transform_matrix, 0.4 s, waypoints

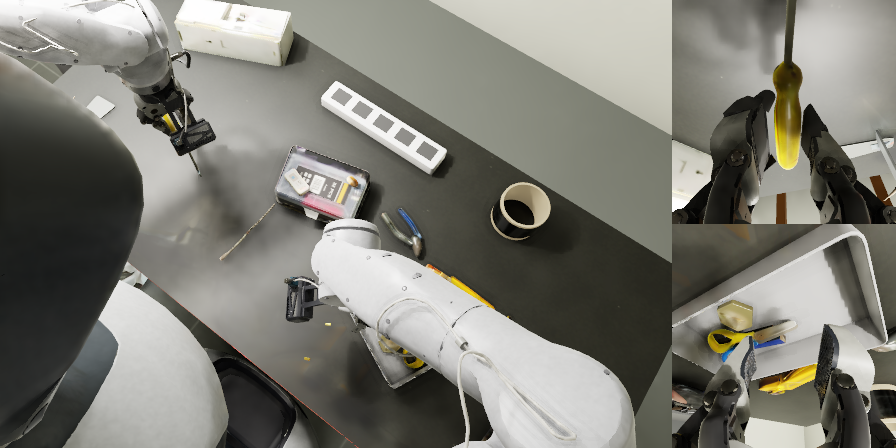R 341 -136 80, 10 -12 -99, 81 58 1, 45. L 384 337 121, 0 0 -100, -93 37 0, 18. Camera 154 -204 961, 28 21 -94, 60 -80 0
right matrix: -0.571 0.815 0.100 0.341 0.806 0.579 -0.119 -0.136 -0.155 0.013 -0.988 0.080; gripper: 0.045
left matrix: -0.371 -0.929 -0.003 0.384 -0.929 0.371 -0.003 0.337 0.003 0.001 -1.000 0.121; gripper: 0.018

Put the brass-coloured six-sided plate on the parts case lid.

right matrix: -0.647 0.754 0.117 0.314 0.743 0.657 -0.126 -0.197 -0.172 0.005 -0.985 0.063; gripper: 0.046
left matrix: -0.370 -0.929 -0.002 0.384 -0.929 0.370 -0.003 0.337 0.003 0.001 -1.000 0.121; gripper: 0.000
